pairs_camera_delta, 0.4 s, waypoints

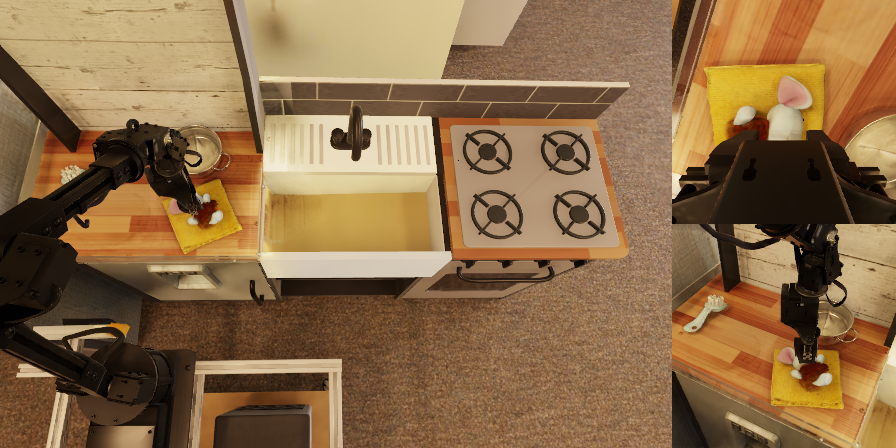R -234 -46 689, -5 36 93, -43 -85 30, 33. Camera 700, 5 -33 -94

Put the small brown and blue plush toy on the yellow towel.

position x=+1 y=-9 z=-32 rotation rx=+0.6 ry=-0.1 rz=+0.3 grip=+23
